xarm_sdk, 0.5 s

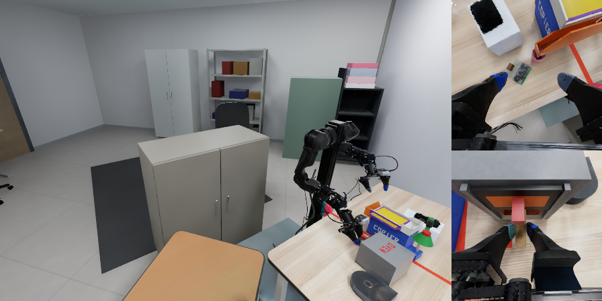R 319 -160 54, 74 -10 -66, -14 -99 -1, 18. L 217 209 150, 58 -28 -76, -44 -90 -1, 94. Camera 590 -1112 843, -76 52 -39, 56 83 0
right.set_servo_cartesian([318.9, -160.2, 53.8, -179.2, -48.6, -8.8])
right.set_gripper_position(161)
left.set_servo_cartesian([217.3, 208.8, 150.2, -179.3, -40.2, -26.6])
left.set_gripper_position(841)

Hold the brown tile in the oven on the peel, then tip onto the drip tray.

right.set_servo_cartesian([318.9, -160.2, 53.8, -179.3, -48.5, -8.8])
right.set_gripper_position(38)
left.set_servo_cartesian([217.2, 208.9, 150.1, -179.2, -40.2, -26.7])
left.set_gripper_position(850)
